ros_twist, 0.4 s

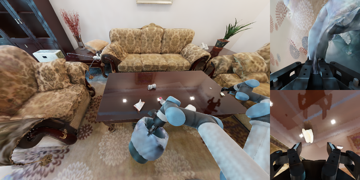R 808 -747 579, 43 -25 -87, 50 87 0, 56. L 359 294 677, -41 48 -77, 49 -60 -63, 6. Camera 208 405 1285, 69 -4 -72, -5 -100 1

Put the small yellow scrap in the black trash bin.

right_twist: {linear: {x: -0.002, y: -0.007, z: 0.002}, angular: {x: 0.00, y: 0.01, z: -0.02}}
right_gripper: {position: 0.056}
left_twist: {linear: {x: 0.000, y: 0.000, z: 0.000}, angular: {x: 0.00, y: 0.00, z: 0.00}}
left_gripper: {position: 0.000}
